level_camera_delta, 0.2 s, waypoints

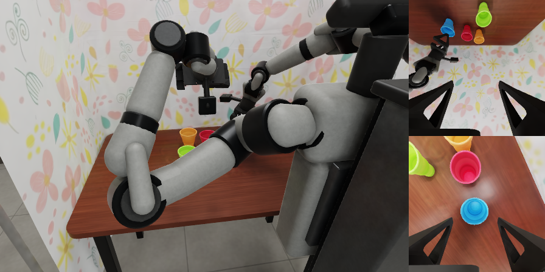R 137 448 848, -29 95 13, 41 0 91, 89. L -12 205 633, -12 63 77, -99 -1 -15, 89. Camera 586, 0 51 86, 100 0 0

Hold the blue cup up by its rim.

R495508499500500500500
